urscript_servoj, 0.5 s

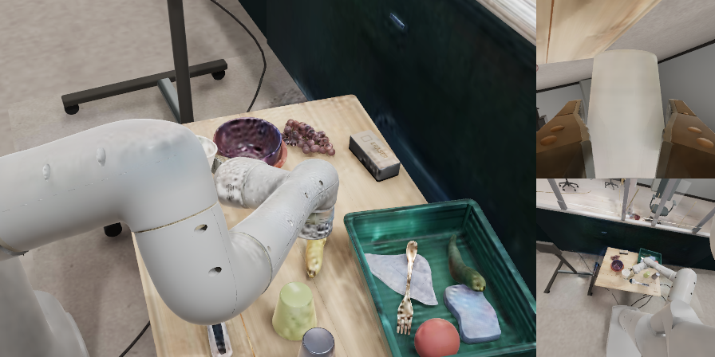R joints -19 69 59 77 22 75 -93, 403 83 144, -54 80 -26, -84 -48 25, 82. Camera 231 -831 971, 25 69 -68, 94 -34 0
servoj([-0.3315, 1.2027, 1.0231, 1.3381, 0.3830, 1.3146, -1.6310])
rq_move(111)

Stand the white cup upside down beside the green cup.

servoj([-0.3626, 1.1652, 0.9904, 1.3796, 0.4633, 1.2472, -1.4620])
rq_move(117)
